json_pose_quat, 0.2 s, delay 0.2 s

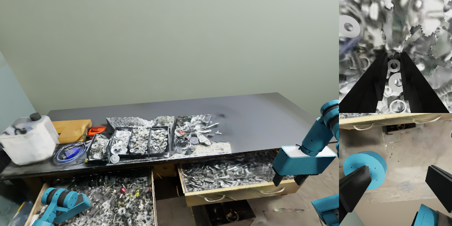R 376 -416 182, -1 -1 -100, 4 -100 1, 72. L 424 450 -178, 21 3 -98, 52 -85 8, 16. Base. Camera 54 -2 707, 81 0 -58, 0 -100 0
{"right": {"position": [0.376, -0.416, 0.182], "rotation": [0.003, 1.000, 0.019, -0.006], "gripper": 0.072}, "left": {"position": [0.424, 0.450, -0.178], "rotation": [0.012, 0.957, 0.271, 0.105], "gripper": 0.016}, "base": [0.000, 0.000, 0.000]}

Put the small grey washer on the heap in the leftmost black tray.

{"right": {"rotation": [0.003, 1.000, 0.020, -0.006]}, "left": {"position": [0.420, 0.451, -0.165], "rotation": [0.010, 0.957, 0.272, 0.102], "gripper": 0.015}}
